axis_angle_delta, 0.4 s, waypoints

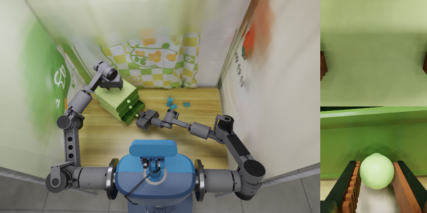R 449 151 43, 47 69 -56, 79 -60 -8, 22. L 547 280 235, 21 0 -98, 1 -100 0, 68. Camera -116 -37 1232, 47 3 -88, 2 -100 -2

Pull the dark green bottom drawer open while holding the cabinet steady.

right position: -5.2 -7.0 0.2; rotation: -0.81 0.58 0.07 15.4; gripper: 0.8
